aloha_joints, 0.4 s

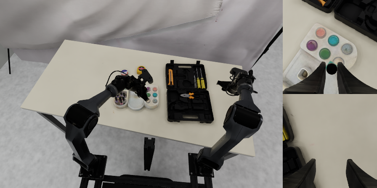R joints -23 105 -75 -1 45 1, 380 -477 136, 33 -18 -93, -46 -89 0, 40. L joints -26 103 -75 -20 37 44, 365 6 172, 32 -43 -84, -87 -49 -8, 13. Camera -132 15 962, 51 1 -86, 0 -100 -2
[-0.459, 1.805, -1.310, -0.347, 0.637, 0.766, 0.14, -0.393, 1.832, -1.314, -0.024, 0.790, 0.012, 0.40]

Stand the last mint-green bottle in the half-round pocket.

[-0.283, 1.660, -1.083, -0.537, 0.586, 1.082, 0.00, -0.393, 1.832, -1.314, -0.024, 0.790, 0.012, 0.40]
